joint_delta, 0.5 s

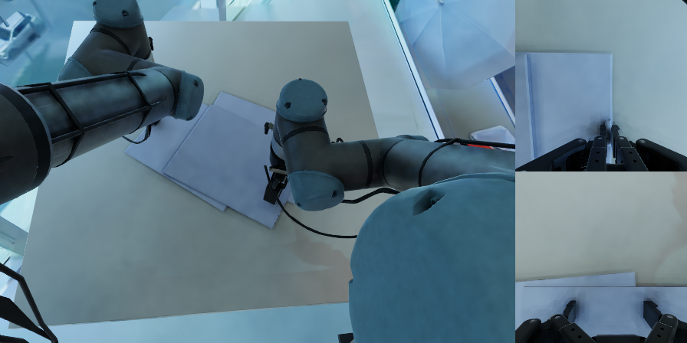R joints 92 -79 134 -145 -90 -55, 406 -136 4, 1 0 -100, -84 55 -1, 88. L joints 65 -61 102 -131 -90 13, 602 151 15, 0 0 -100, 61 79 0, 9. Camera 69 -4 753, 44 -10 -89, -11 -99 5

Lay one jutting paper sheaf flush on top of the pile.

R500496498508500500500 L500500501498500499491
